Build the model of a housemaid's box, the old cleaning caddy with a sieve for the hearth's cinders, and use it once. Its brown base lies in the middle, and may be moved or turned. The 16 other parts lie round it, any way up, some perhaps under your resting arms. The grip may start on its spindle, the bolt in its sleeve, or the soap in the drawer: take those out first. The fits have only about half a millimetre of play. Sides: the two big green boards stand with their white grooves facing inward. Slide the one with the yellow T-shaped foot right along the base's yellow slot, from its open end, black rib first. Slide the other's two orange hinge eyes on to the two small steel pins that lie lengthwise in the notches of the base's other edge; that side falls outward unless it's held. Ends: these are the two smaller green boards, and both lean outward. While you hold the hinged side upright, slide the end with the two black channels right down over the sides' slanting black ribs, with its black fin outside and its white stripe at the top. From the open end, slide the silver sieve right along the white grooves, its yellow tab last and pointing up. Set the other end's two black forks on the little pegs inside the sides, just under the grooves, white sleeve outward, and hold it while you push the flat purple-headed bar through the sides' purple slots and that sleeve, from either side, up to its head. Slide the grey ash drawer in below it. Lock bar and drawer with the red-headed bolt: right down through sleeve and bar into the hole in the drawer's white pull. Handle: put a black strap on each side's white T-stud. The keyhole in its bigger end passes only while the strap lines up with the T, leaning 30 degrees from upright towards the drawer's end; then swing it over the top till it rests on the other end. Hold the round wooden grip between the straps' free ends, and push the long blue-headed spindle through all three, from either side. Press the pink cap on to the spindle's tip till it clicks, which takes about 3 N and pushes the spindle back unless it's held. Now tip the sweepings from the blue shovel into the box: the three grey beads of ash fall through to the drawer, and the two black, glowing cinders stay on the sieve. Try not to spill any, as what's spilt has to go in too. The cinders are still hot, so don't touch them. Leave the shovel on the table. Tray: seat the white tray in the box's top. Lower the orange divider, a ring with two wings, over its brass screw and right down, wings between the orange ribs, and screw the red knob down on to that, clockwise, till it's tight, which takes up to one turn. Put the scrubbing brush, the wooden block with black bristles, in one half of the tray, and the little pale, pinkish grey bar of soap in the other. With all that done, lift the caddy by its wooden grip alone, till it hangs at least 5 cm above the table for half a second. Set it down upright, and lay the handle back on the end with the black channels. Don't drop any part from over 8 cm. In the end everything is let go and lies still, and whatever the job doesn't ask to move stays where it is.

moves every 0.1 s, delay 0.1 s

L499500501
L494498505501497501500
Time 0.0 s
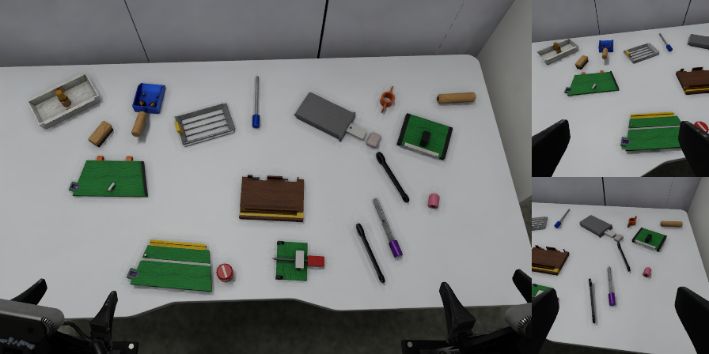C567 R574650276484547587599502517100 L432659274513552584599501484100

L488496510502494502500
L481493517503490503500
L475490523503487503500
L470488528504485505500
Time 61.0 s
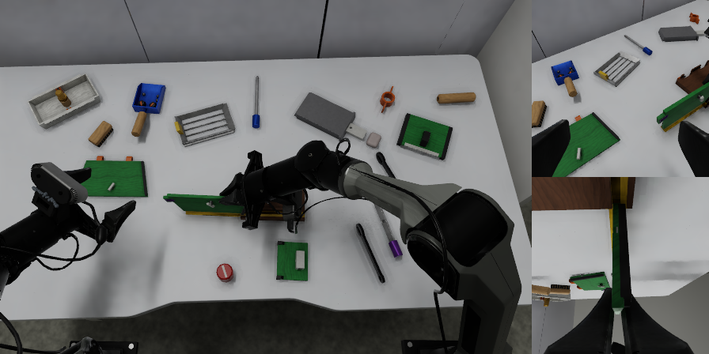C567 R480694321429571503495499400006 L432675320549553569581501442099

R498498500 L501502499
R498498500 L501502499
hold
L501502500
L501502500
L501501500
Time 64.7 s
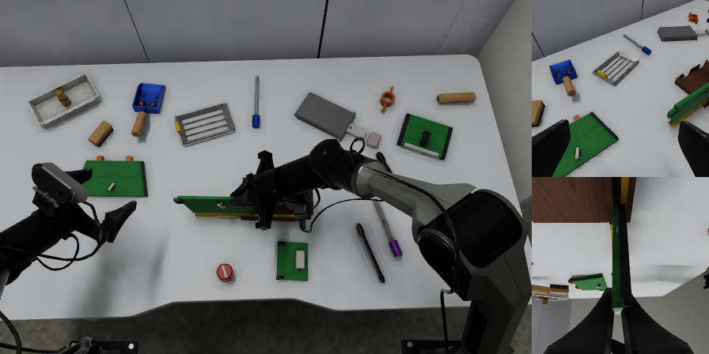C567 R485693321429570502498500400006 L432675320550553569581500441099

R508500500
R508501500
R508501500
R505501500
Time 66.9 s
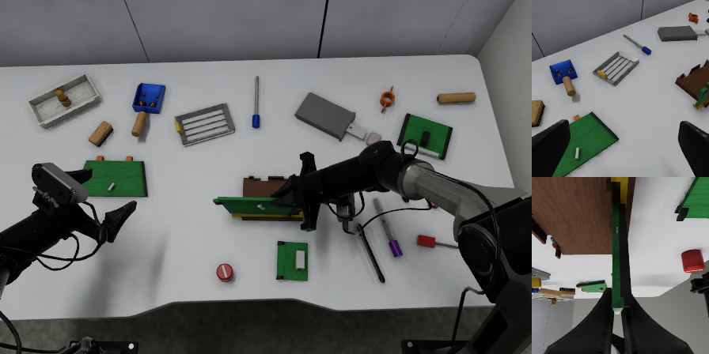C567 R504693320428569502498500400006 L432675320550553569581500441099

R513501500
R512501500
R511501500
R511501500
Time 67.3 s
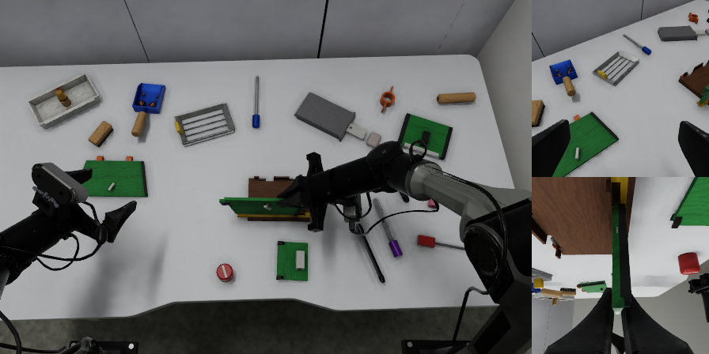C567 R507693320428569502498500400006 L432675320550553569581500441099

R511501500
R509501500
R506501500
R504501500
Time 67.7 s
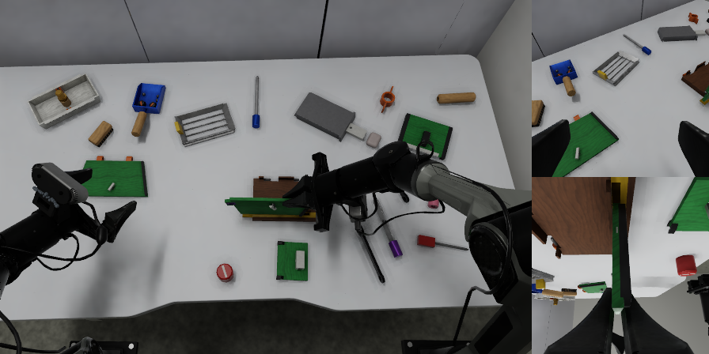C567 R510693320428569502498500400006 L432675320550553569581500441099

R503501500
R503501500
R503501500
R503501500
R502501500
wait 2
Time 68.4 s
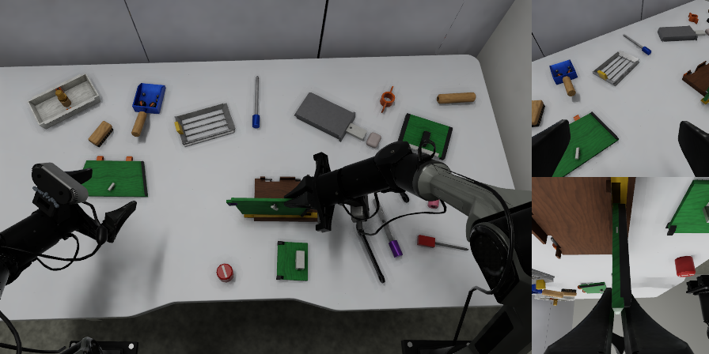C567 R511693320428569502498500400006 L432675320550553569581500441099

hold
R500501500500500499528
R500501500500500499528
R500501500500500499520
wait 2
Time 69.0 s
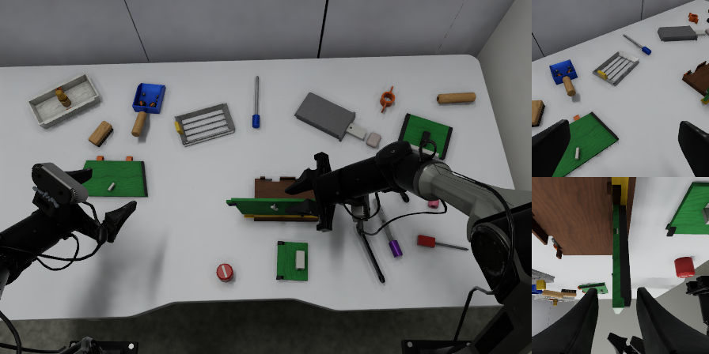C567 R511693320428570502498501400032 L432675320550553569581500441099

hold
hold
hold
hold
R506494501
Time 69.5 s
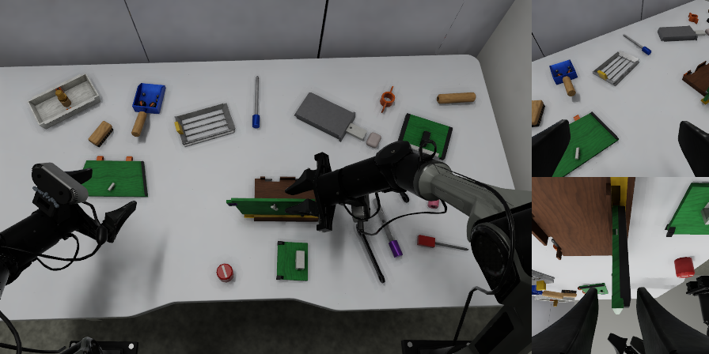C567 R511693320429570501498500400032 L432675320550553569581500441099

R512488501
R517483500
R518481499
R512486498
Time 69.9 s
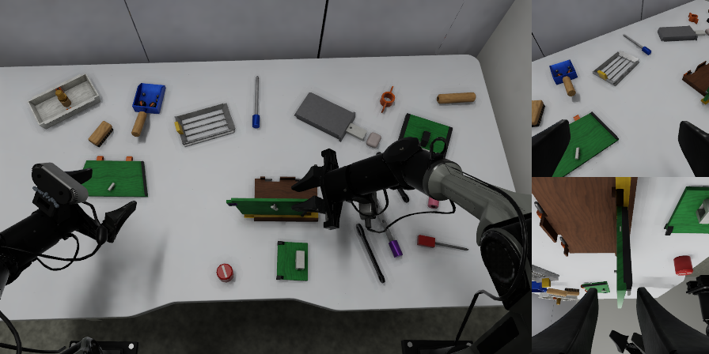C567 R515690320429571503497501400032 L432675320550553569581500441099

R506493498
R501497498
R500497499
R499497499
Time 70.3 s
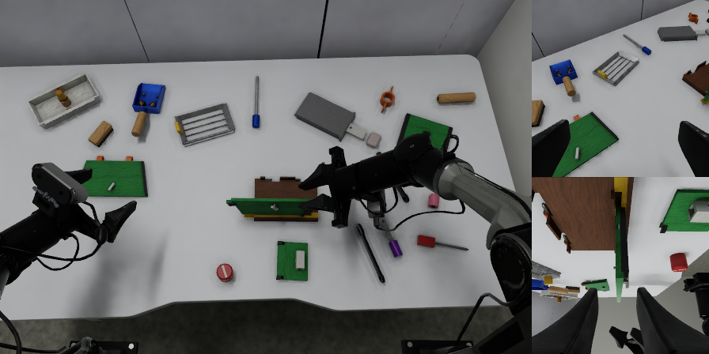C567 R517688320429571502498501400032 L432675320550553569581500441099

R499498499
R499498499
R499498499
R499498499
R499498499
R500498500
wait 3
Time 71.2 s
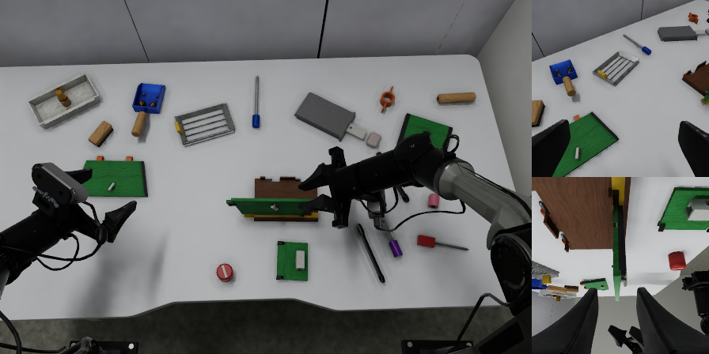C567 R517687320429570501498500400032 L432675320550553569581500441099

hold
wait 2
L513507505500508500460
L526513510500515499460
L535517514501520499460
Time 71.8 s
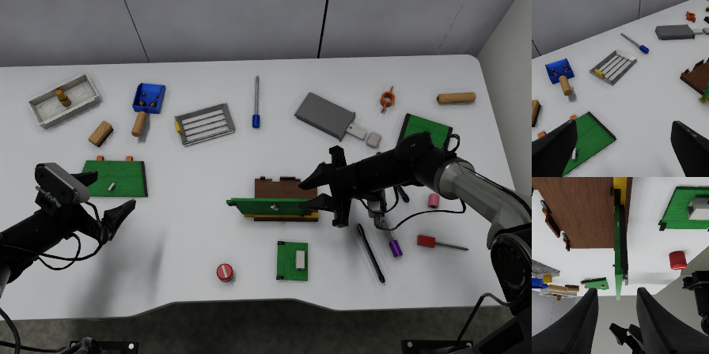C567 R517687320429570502498500400032 L435677321553554566579498438076

L537516515502521500460
L526510512503515500460
L527512510503514500463
L530515508503516499479
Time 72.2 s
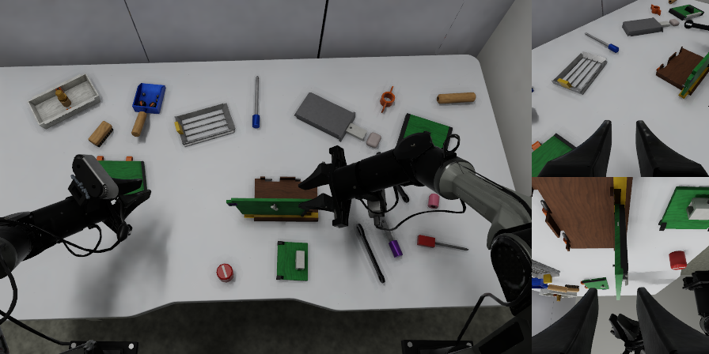C567 R517687320429570502498500400032 L445683324566553553564497423013

L528514507502514499500
L530515506503515500500
L532518504503515500500
L532518504503515499500
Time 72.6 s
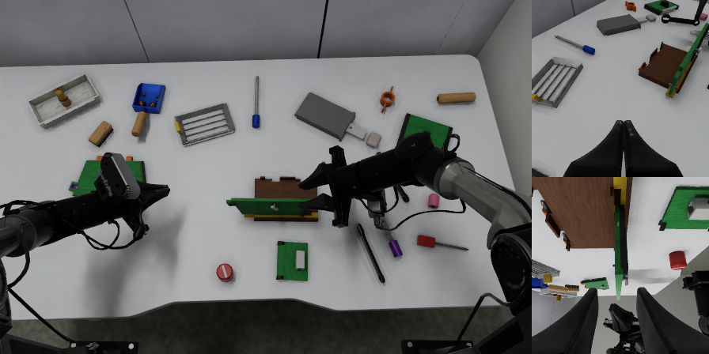C567 R517687320429570502498500400032 L454690325574553542551496414000

L533520501503514499500
L534521499503515499500
L534521498503515499500
L532521496503514499500
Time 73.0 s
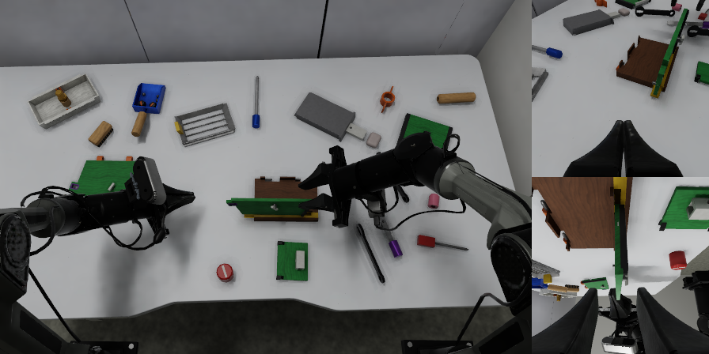C567 R517687320429570502498500400032 L465698324580552529536496407000

L529519495503512499500
L525516496503510499500
L521512497503508499500
L517509498503507499500
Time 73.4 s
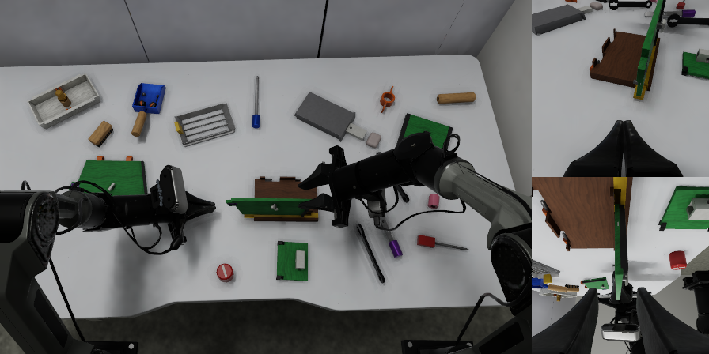C567 R517687320429570502498500400032 L474706322584551518523497403000

L515506499503505499500
L513503500503503500500
L512501501502502500500
L511500502
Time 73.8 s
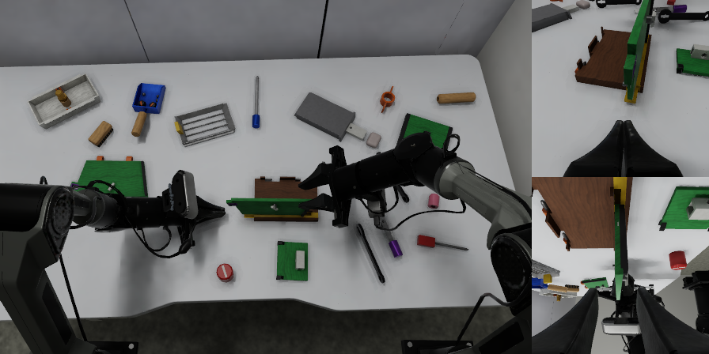C567 R517687320429570502498500400032 L478708320585551515518498402000

L510501502502502500500
L509502502
L508502502
L505501502
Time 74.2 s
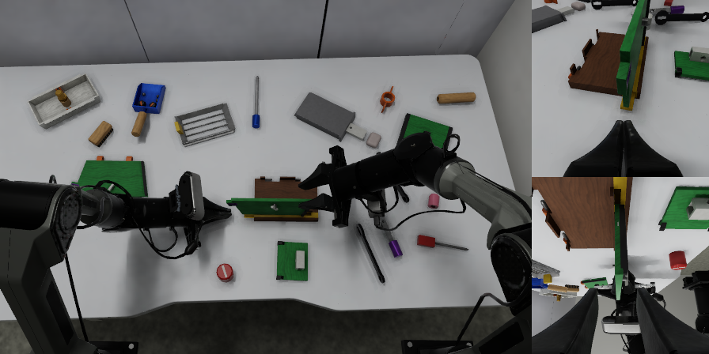C567 R517687320429570502498500400032 L481709320585550514517498401000

L503499503
L502499503
L502499503
L501499503
L501499503
L501499503
L501499503
L501499503
L501499503
L501499502
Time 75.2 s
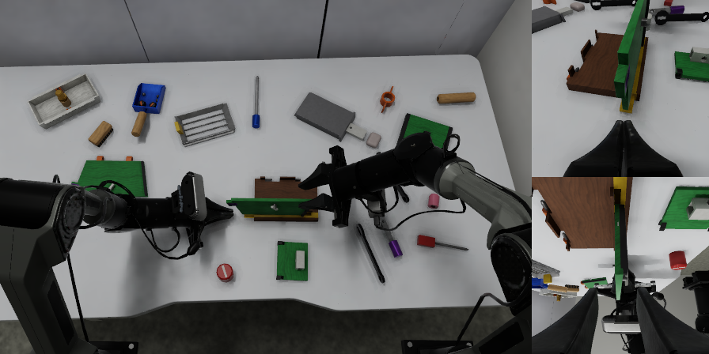C567 R517687320429570502498500400032 L482709320585550514517499401000

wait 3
L502500501
L505499501
L507499501
L507499501
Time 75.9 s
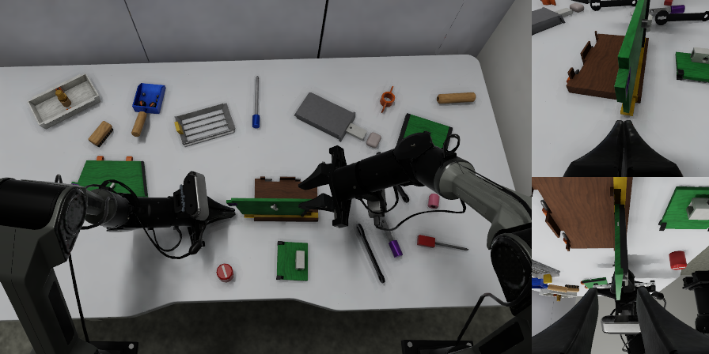C567 R517687320429570502498500400032 L483709320585551514516500401000

L507499501
L507499501
L507500501
L507499501
